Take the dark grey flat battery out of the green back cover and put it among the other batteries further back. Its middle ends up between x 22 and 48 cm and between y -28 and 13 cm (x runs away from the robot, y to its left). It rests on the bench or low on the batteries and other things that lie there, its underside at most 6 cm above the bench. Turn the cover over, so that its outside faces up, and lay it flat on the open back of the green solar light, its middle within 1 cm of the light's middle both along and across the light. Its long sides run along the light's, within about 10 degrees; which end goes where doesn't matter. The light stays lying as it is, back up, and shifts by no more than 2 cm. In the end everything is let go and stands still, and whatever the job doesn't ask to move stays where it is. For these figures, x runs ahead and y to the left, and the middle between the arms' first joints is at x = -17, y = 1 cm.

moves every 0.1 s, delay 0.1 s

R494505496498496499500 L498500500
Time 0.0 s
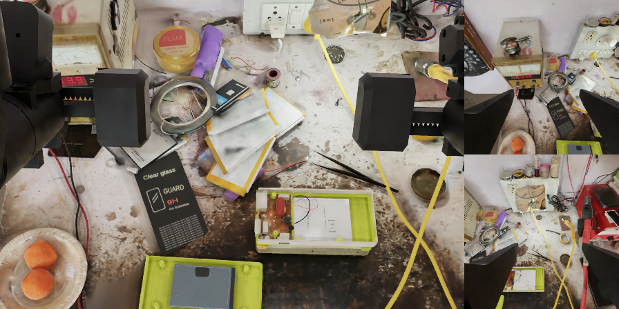C561 R546603326501566575600501497086 L458602333499563578600502499087

R488510493496493497500 L496500500500499500500
R477520486493485494500 L492500499500497500500
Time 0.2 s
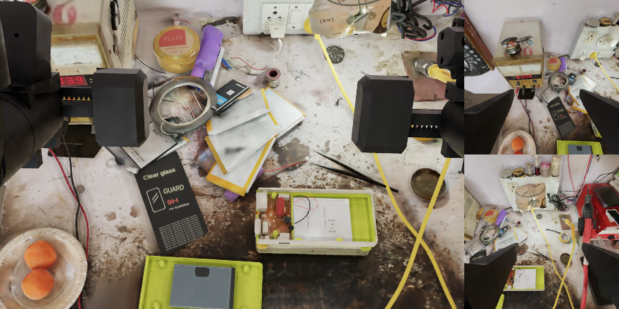C561 R544605325499568573600500501086 L457602333498563578600502500087

R468527480491478492500 L490499499500496500500
R457536473488470490500 L488500499500496500500
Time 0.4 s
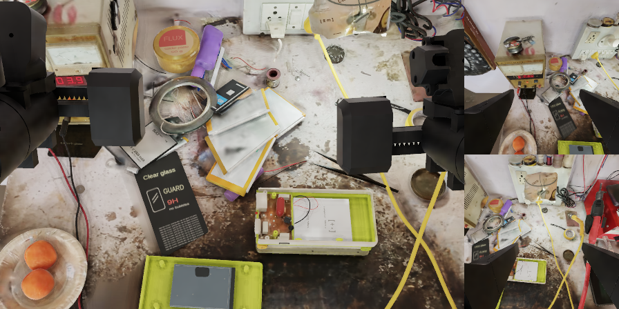C561 R538611321492573568599496516086 L455602333497563578600502502087

R452541469487466489500 L486500498500496500500
R448546466487460487500 L487500498500496500500
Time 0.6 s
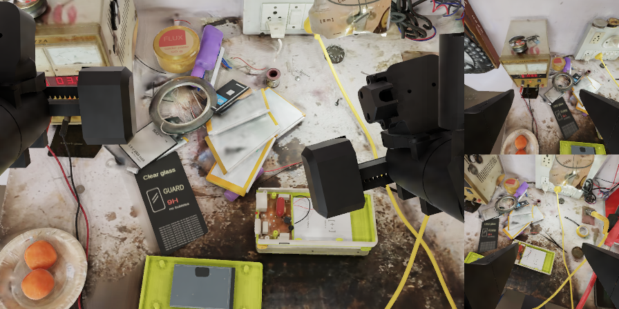C561 R528619315483580558592491539086 L452602333494563577600503505087

R446549465487457487500 L488500499500496500500
R446550466487456487500 L492500499
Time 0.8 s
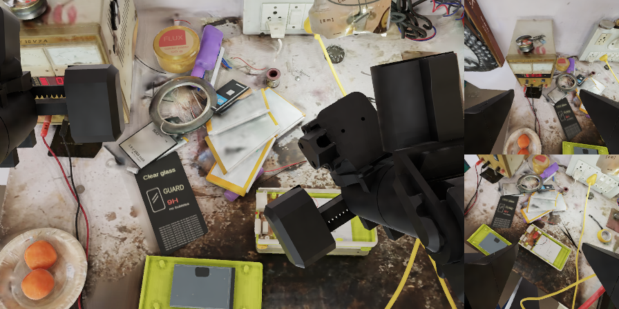C561 R517628308475587543574489566086 L449602333492563577600502508087

R448550467488457488500 L494499499500498500500
R455548470490461489500 L497499500
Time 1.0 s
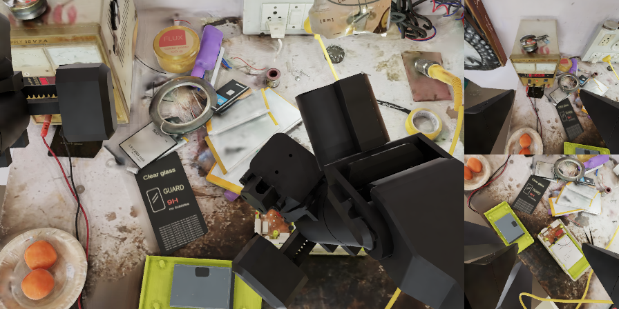C561 R507638302472592526551491586086 L448602333491563577600502509087

R460545472491464490500
R470538480493472493500
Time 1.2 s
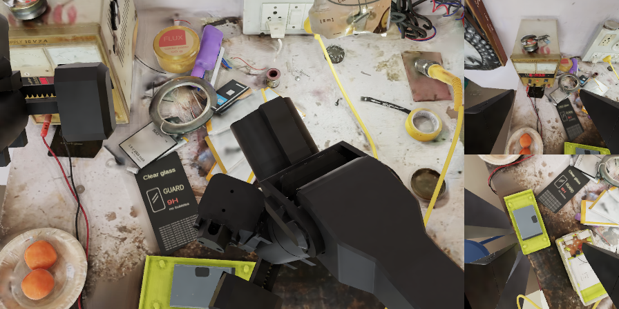C561 R499648297473595513527495596086 L448602333491563577600502509087

R478533485494478494500
R489522493496488497500
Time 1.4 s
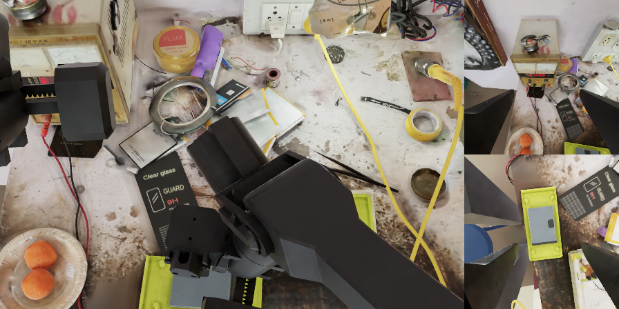C561 R494654294475597504511499599086 L448602333491563577600502509087

R496515497498495498500
R499506501
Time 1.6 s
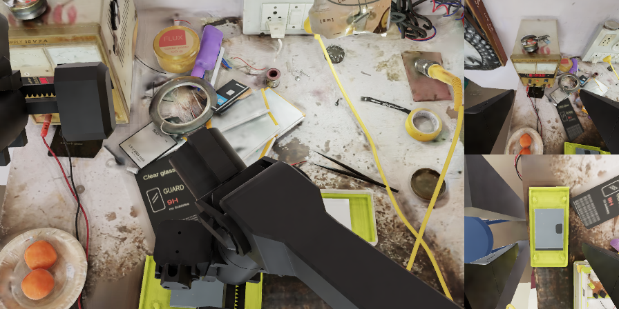C561 R493657293476597501507500600086 L448602333491563577600502509087

R500502501
hold
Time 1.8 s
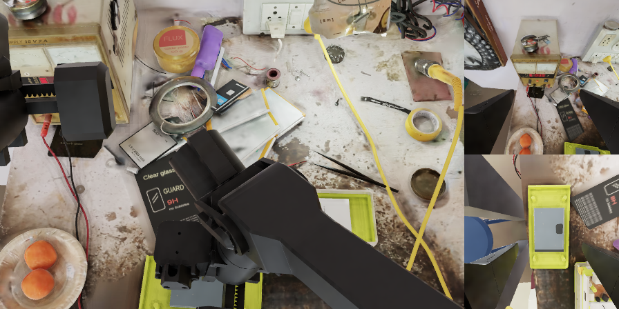C561 R493658293477597501506501600086 L448602333491563577600502509087

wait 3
R498500500500500500484
R496501500500500500484
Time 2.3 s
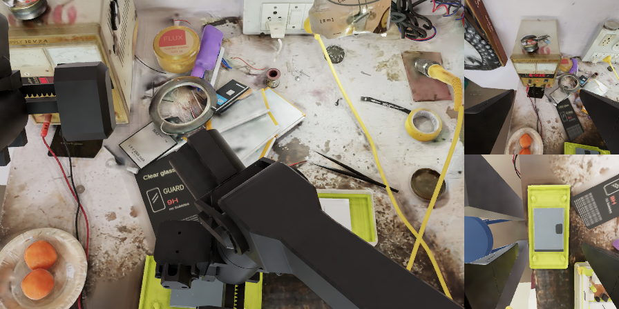C561 R493658293477597501507501600076 L448602333491563577600502509087

R494506501500500500494
R492512501500500501507
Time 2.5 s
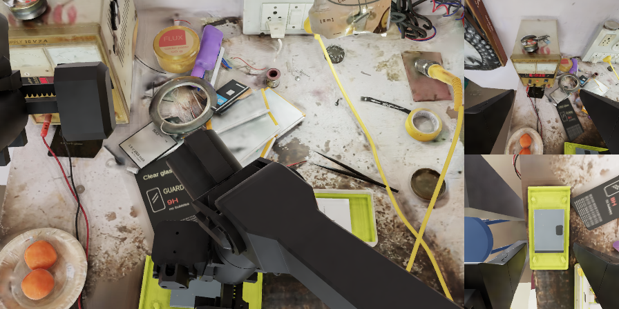C561 R492659293477597501507501600071 L448602333491563577600502509087

R493518501
R494521500
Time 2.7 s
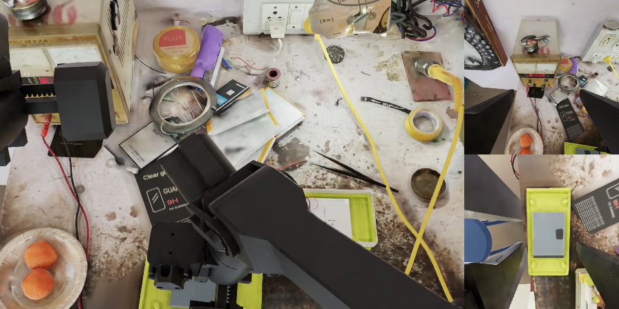C561 R490662294476597501507500600071 L448602333491563577600502509087

R495519500
R495517500
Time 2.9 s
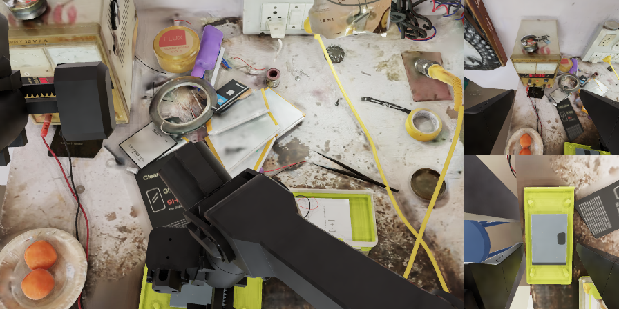C561 R489666294476597501506500600071 L448602333491563577600502509087

R497511500
R499507499
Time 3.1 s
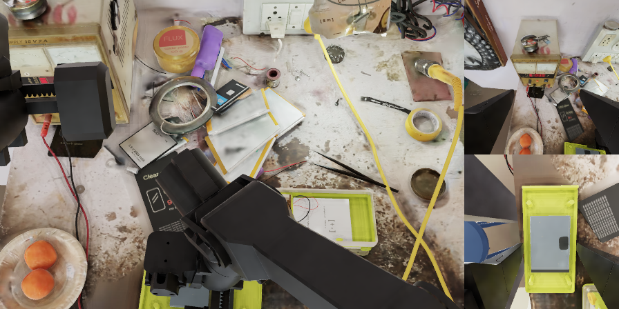C561 R488669294476597501506500600071 L448602333491563577600502509087

R500502500500499499476
R500501500500500499476
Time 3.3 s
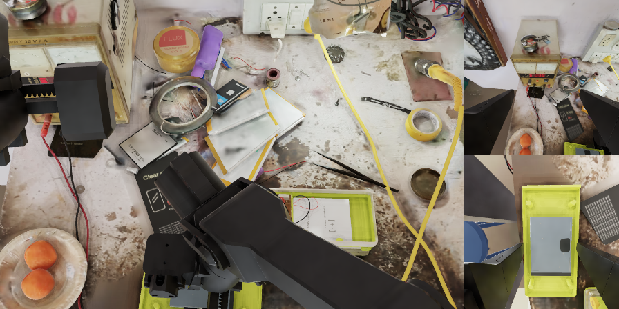C561 R489669294476597501506501600057 L448602333491563577600502509087

R499500501500500500489
R500500500500500500494
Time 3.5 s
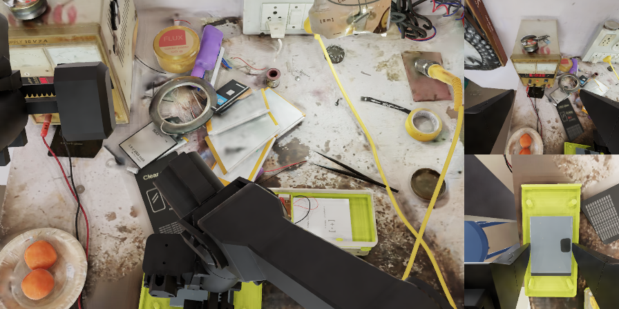C561 R488669294477597501506500600053 L448602333491563577600502509087

R500500500500500500494
R500500500500500500494
R500500500500500500504
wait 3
R500494500
R500488500
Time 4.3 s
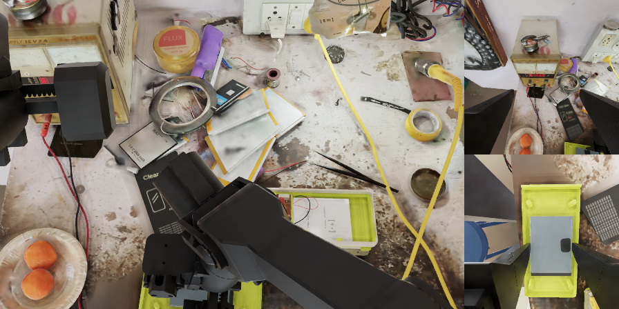C561 R488669294477597501506501600053 L448602333491563577600502509087

R501479502
R501473503
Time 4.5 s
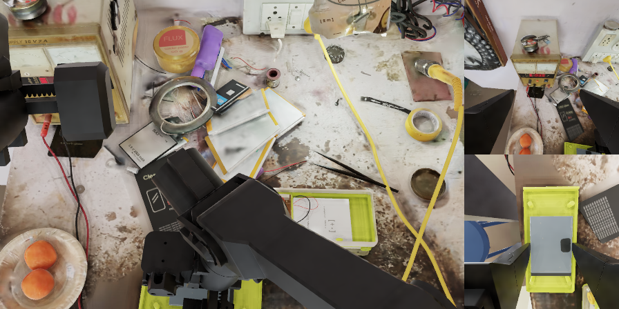C561 R489665294477597501506501600053 L448602333491563577600502509087

R508471511500505501500
R514473520501509500500
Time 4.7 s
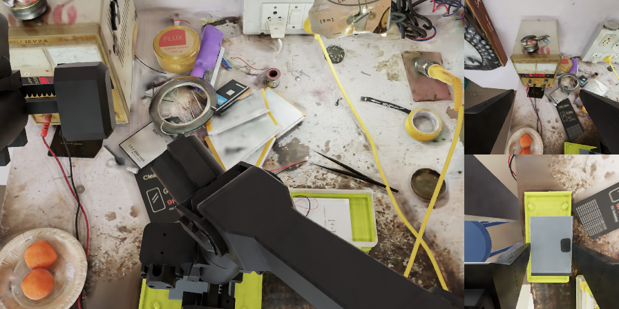C561 R490659295477597501508501600053 L448602333491563577600502509087

R523483531500515500500
R527492537500519500500
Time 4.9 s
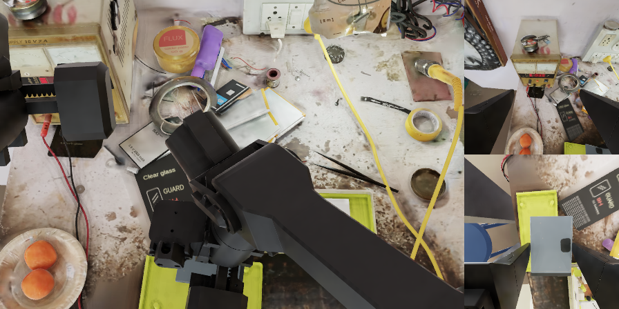C561 R494655301477597504517500599053 L448602333491563577600502509087

R533498545500524500500
R535499549500525500500
